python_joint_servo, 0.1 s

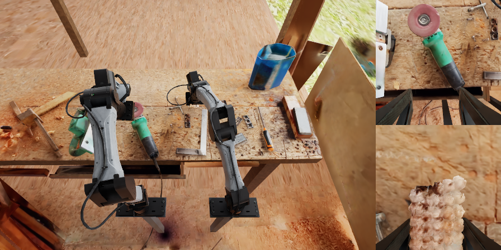R joints 18 143 125 -47 5 12, 561 -34 43, 43 5 -90, 9 -100 -2, 52. L joints 12 78 98 -84 5 11, 278 242 300, 45 1 -89, -1 -100 -1, 51. Camera -184 4 918, 56 0 -83, 0 -100 1
right.servo_j([0.306, 2.488, 2.181, -0.820, 0.082, 0.205])
right.gripper.move(0.052)
left.servo_j([0.207, 1.354, 1.711, -1.463, 0.092, 0.200])
left.gripper.move(0.051)

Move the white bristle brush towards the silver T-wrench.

right.servo_j([0.322, 2.496, 2.138, -0.760, 0.133, 0.268])
right.gripper.move(0.011)
